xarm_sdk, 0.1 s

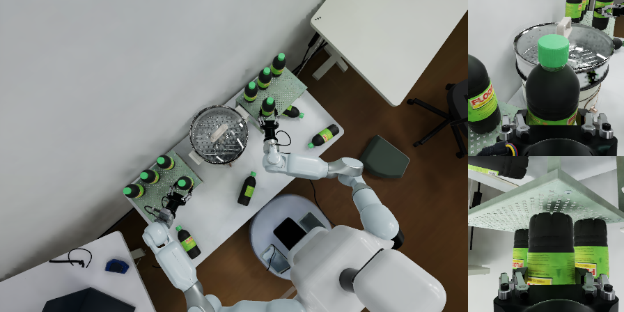R 658 -317 241, 75 -63 -21, 64 77 -1, 64. L 645 226 248, 34 -74 -58, -91 -42 0, 64. Camera 461 86 1594, 9 -8 -99, -67 -74 0
right.set_servo_cartesian([657.6, -316.9, 241.3, -177.7, 77.8, 142.5])
right.set_gripper_position(608)
left.set_servo_cartesian([645.2, 226.5, 247.7, 179.6, -54.8, -65.1])
left.set_gripper_position(608)

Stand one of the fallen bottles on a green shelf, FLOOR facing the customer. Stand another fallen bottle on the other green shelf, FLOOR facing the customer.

right.set_servo_cartesian([656.8, -316.2, 236.1, -180.8, 77.6, 139.0])
right.set_gripper_position(226)
left.set_servo_cartesian([663.0, 230.1, 244.4, 180.0, -54.1, -68.3])
left.set_gripper_position(217)
